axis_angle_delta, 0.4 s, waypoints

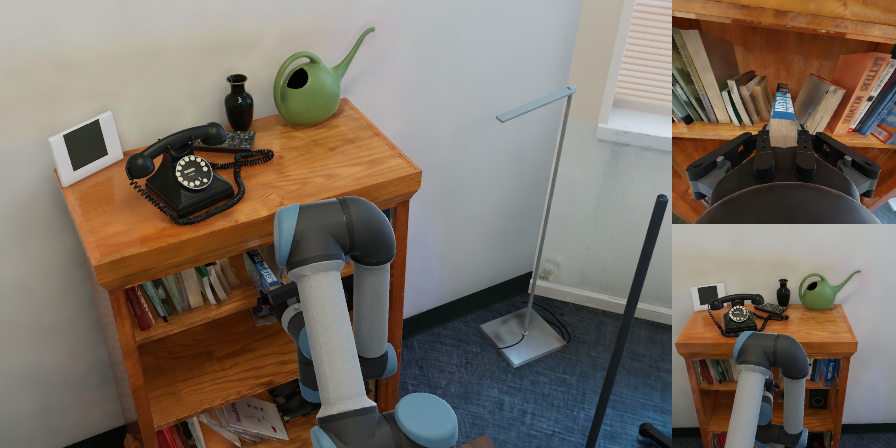R 603 57 82, 97 -2 -25, 0 -100 8, 32. Camera -824 603 1450, 71 -36 -61, -45 -89 0

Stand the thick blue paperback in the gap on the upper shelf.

position: 9.8 0.0 -0.4; rotation: 0.18 -0.30 0.94 0.3; gripper: 0.0
